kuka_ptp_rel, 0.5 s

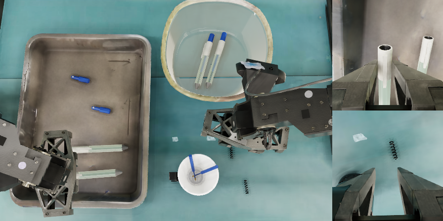R joints 4 1 31 -1 56 106, -23 -145 85, 0 2 -100, -21 -98 -1, 24. L joints -20 -1 37 1 55 154, -96 190 71, 2 2 -100, 100 9 2, 14. Camera -157 -4 812, 26 0 -97, 1 -100 0

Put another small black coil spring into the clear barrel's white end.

R: PTP_REL {A1 -0.10, A2 1.60, A3 1.59, A4 0.03, A5 -3.51, A6 1.71}
R: GRIP(25.2)
L: PTP_REL {A1 0.16, A2 -0.31, A3 -0.03, A4 -0.03, A5 0.29, A6 0.10}
L: GRIP(0.0)
